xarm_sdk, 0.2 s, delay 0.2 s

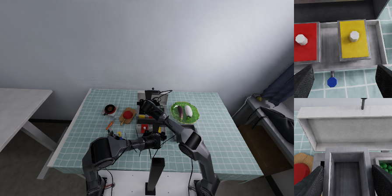R 448 28 249, 75 -1 -66, -1 -100 1, 60. L 281 -24 116, 60 -6 -80, -9 -100 1, 78. Camera -110 38 865, 70 0 -71, 2 -100 2
right.set_servo_cartesian([448.4, 27.6, 249.4, 179.5, -48.3, -0.3])
right.set_gripper_position(511)
left.set_servo_cartesian([281.1, -24.3, 116.4, 179.4, -36.8, -4.6])
left.set_gripper_position(666)

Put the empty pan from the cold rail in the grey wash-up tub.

right.set_servo_cartesian([431.9, -14.6, 292.7, 179.5, -49.5, 0.0])
right.set_gripper_position(457)
left.set_servo_cartesian([306.0, -40.6, 108.1, 180.1, -37.0, -2.5])
left.set_gripper_position(665)
